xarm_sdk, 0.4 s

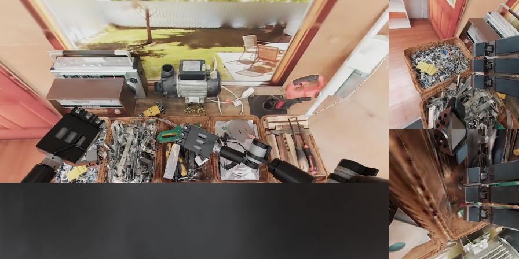R 392 -6 19, 38 -20 -90, -84 -47 -25, 17, tips -107 -70 127, -91 -89 120, -68 -108 122, -47 -128 116. L 281 348 255, -5 38 -92, 94 34 9, 41, tips -112 65 131, -107 111 130, -84 131 131, -61 150 124. Base. Head 0 63. Camera 42 0 864, 45 -1 -89, 0 -100 1
right.set_servo_cartesian([391.6, -5.5, 19.4, -164.4, -20.5, -66.3])
right.set_gripper_position(123)
right.move_thumb(-107.4, -70.3, 126.9)
right.move_index(-91.5, -89.2, 119.9)
right.move_middle(-68.4, -108.2, 122.0)
right.move_ring(-46.9, -127.8, 115.9)
left.set_servo_cartesian([280.8, 348.2, 254.9, 174.5, -21.9, 111.7])
left.set_gripper_position(306)
left.move_thumb(-111.7, 65.3, 131.2)
left.move_index(-107.1, 110.7, 130.5)
left.move_middle(-84.0, 131.0, 131.1)
left.move_ring(-61.1, 150.1, 124.0)
base.move(0.0, 0.0, 0.0)
head.move(0.0, 63.0)

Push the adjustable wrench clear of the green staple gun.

right.set_servo_cartesian([391.9, -3.3, 19.6, -164.4, -20.5, -66.3])
right.set_gripper_position(118)
right.move_index(-91.6, -89.4, 120.6)
right.move_ring(-47.3, -128.5, 116.3)
left.set_servo_cartesian([280.7, 348.3, 254.7, 174.4, -21.9, 111.8])
left.set_gripper_position(300)
left.move_thumb(-112.2, 65.5, 130.9)
left.move_index(-106.8, 110.4, 130.4)
left.move_middle(-84.0, 130.9, 131.1)
left.move_ring(-60.9, 149.8, 124.0)
